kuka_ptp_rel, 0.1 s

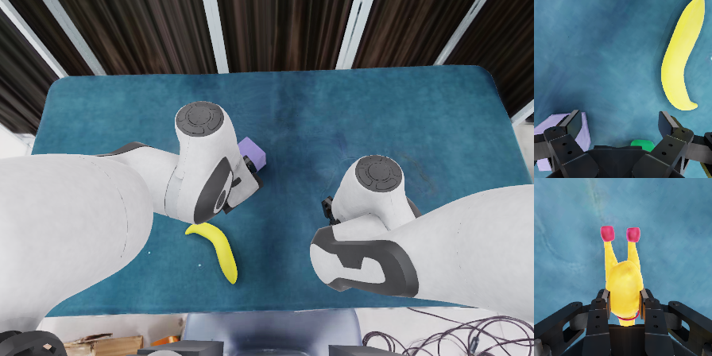R joints 10 2 8 -162 -2 163 24, 342 -140 59, -2 -1 -100, -76 -65 2, 28. L joints -12 0 -6 -152 -2 153 79, 410 121 114, 2 -2 -100, -64 77 -3, 85. Camera 135 20 860, 39 2 -92, 3 -100 -1

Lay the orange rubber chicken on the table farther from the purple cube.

R: PTP_REL {A1 -0.11, A2 0.58, A3 -0.13, A4 -0.34, A5 -0.34, A6 0.91, A7 0.09}
R: GRIP(0.0)
L: PTP_REL {A1 -0.04, A2 1.26, A3 0.14, A4 1.99, A5 0.19, A6 -0.64, A7 -0.54}
L: GRIP(84.9)
